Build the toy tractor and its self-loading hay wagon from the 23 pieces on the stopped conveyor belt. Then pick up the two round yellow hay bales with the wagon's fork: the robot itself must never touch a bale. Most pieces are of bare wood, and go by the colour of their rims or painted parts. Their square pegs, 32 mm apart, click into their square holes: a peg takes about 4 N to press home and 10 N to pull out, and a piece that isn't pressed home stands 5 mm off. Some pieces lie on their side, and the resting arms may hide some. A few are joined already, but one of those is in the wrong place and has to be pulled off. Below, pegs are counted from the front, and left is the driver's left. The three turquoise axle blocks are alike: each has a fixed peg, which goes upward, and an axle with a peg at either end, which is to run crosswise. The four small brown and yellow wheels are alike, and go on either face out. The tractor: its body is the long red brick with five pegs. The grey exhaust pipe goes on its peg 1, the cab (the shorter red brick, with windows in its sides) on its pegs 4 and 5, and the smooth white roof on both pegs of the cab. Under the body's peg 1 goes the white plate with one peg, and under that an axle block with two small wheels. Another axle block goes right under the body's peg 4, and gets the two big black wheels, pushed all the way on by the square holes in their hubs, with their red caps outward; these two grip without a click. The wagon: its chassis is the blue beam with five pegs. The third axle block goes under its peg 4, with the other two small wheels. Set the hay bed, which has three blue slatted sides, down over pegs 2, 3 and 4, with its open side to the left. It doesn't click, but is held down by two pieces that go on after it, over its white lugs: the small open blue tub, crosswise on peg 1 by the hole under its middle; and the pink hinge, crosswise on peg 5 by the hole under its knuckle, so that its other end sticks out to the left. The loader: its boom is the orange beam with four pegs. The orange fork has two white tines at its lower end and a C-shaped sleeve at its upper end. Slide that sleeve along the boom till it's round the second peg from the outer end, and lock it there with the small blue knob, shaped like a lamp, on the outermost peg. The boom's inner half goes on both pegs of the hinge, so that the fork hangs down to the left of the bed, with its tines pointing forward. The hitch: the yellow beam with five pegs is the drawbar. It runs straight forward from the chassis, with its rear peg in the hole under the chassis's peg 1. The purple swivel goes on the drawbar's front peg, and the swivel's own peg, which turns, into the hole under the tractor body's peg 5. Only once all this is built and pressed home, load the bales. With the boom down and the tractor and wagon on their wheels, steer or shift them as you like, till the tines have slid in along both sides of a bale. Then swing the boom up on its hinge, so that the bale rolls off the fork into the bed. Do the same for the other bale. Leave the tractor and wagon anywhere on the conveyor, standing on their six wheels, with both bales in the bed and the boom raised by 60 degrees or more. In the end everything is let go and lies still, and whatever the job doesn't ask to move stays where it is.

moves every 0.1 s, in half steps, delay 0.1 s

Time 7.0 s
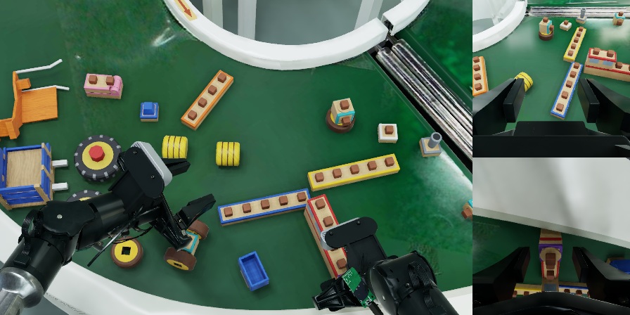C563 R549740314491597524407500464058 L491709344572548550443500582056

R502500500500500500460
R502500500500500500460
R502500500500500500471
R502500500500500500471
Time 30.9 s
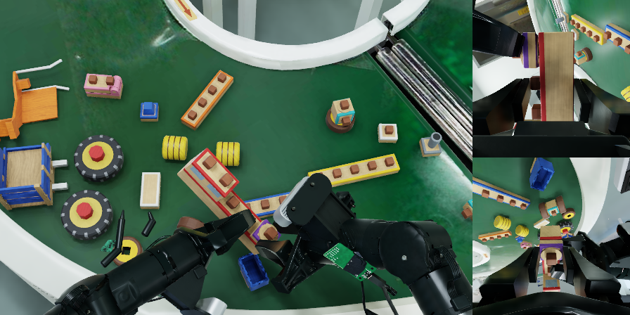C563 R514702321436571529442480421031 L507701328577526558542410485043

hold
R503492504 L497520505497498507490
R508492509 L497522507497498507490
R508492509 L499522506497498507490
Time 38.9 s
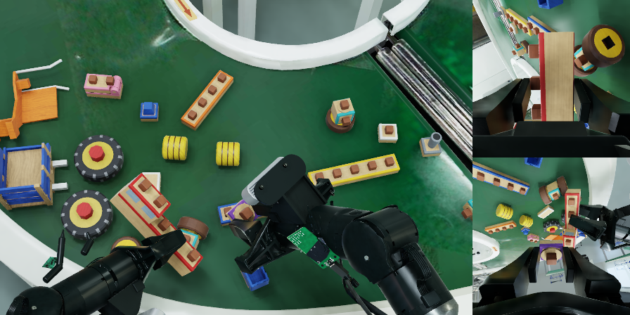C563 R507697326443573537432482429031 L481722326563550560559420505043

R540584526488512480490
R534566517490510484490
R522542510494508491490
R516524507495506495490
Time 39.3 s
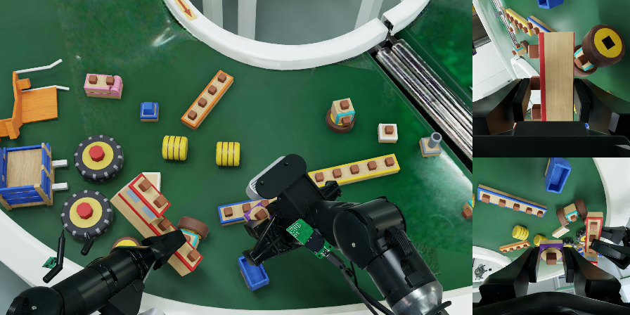C563 R512709330452581534427486433031 L481722326563550560559420505043

R511516506498504498490
R509512504
R509512504
R509512502
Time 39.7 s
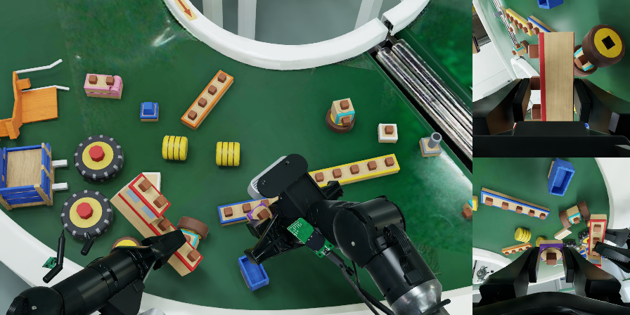C563 R513710331453581534427486434031 L481722326563550560559420505043

R507510503
R504508501
R502504500
hold
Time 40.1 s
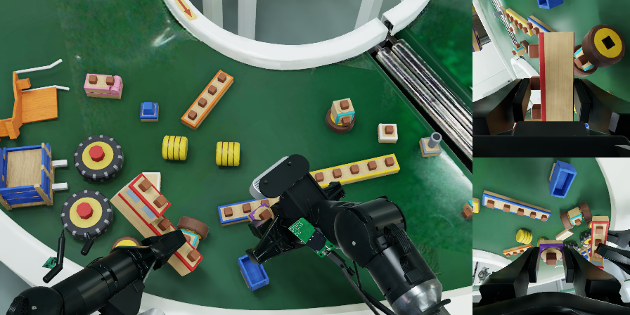C563 R513711331454582534426486434031 L481722326563550560559420505043

hold
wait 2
R504520499495502495490
R508538498490502490490
R521560502489502484490
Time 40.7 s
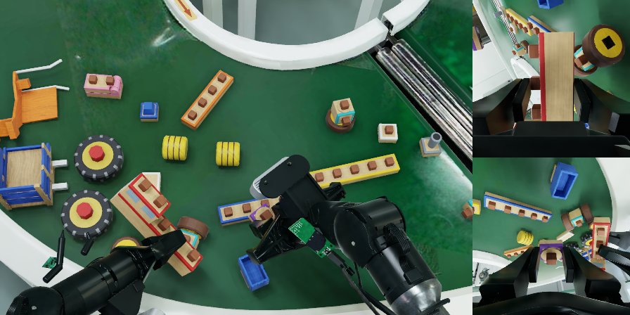C563 R514713331455583534425486435031 L481722326563550560559420505043

R531574504488504480490
R548590504485504475490
R559600508483506469490
R563596507483506469490
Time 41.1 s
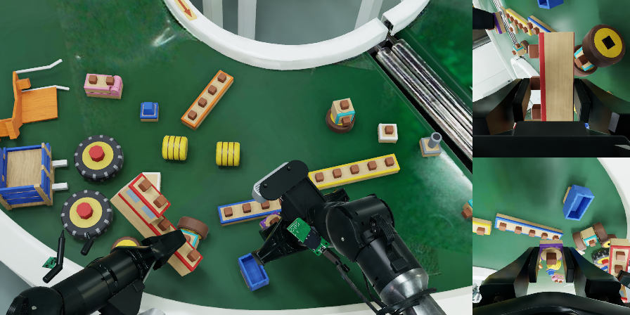C563 R519725332466589529422490438031 L481722326563550560559420505043

R562588504486506470490
R555572497487504476490
R550560496489502478490
R534536495493500485490
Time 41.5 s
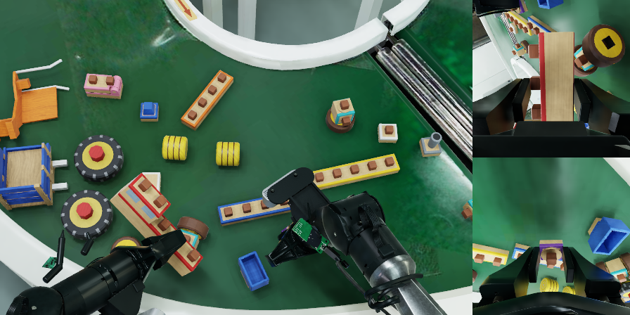C563 R528739333480595523419497441031 L481722326563550560559420505043

R520516496496500491490
R511504494497498495490
R509502492
R509502492
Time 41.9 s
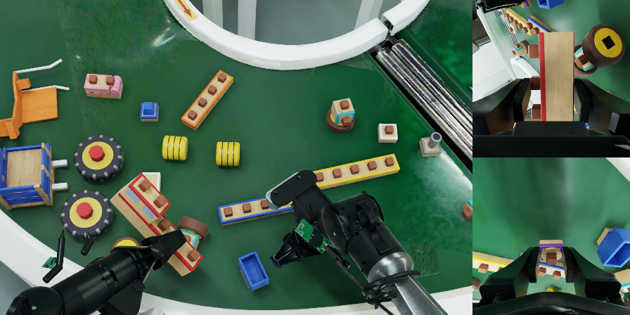C563 R531742333483596522419499442031 L481722326563550560559420505043

R509500492
R507502493
R507502493
R505500493
R503500495
hold
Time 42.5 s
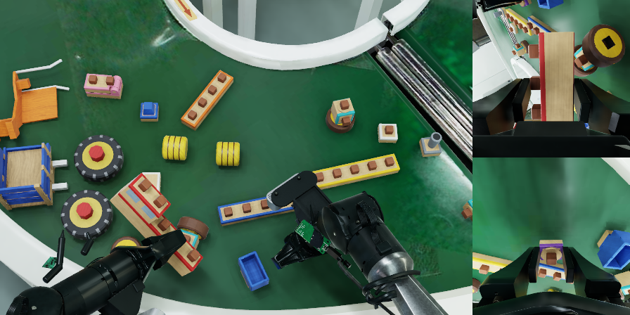C563 R531742333484596521419499441031 L481722326563550560559420505043

hold
hold
hold
R500512498
R497526496
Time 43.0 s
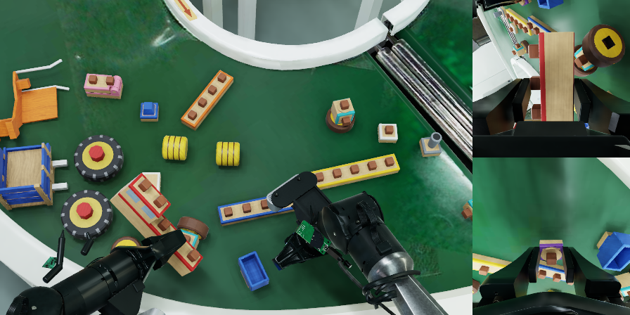C563 R532743332484597520419499441031 L481722326563550560559420505043

R498530498
R495530503
R493520507
R494514509504500501490
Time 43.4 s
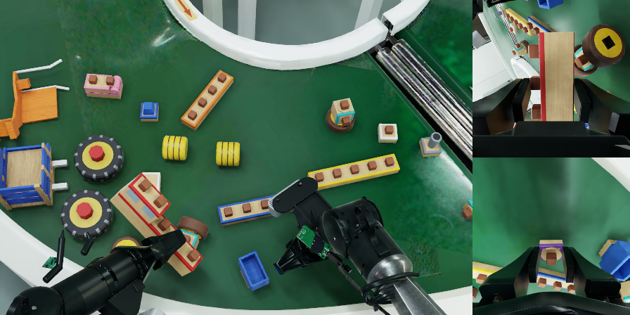C563 R532746332485597520419500441031 L481722326563550560559420505043

R493512507
R493514507
R493512506
R493510504
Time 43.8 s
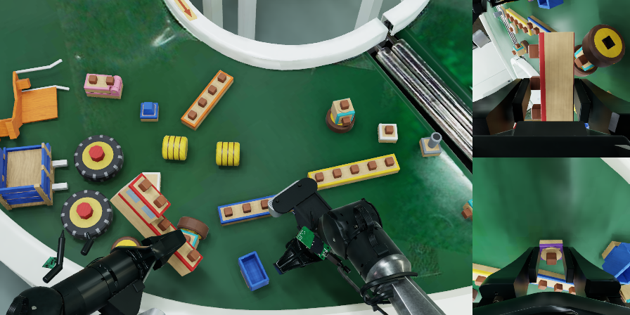C563 R532748332485597521419500441031 L481722326563550560559420505043

R493508504
R493508504
R492508502
R492508502
R494508501
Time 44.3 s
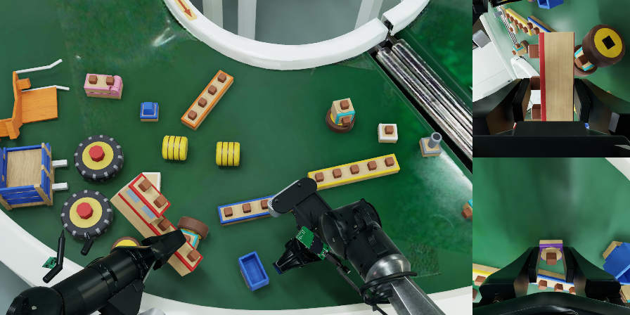C563 R532748333485596521419500441031 L481722326563550560559420505043

R496506499
R498506498
R500506498
R500506498
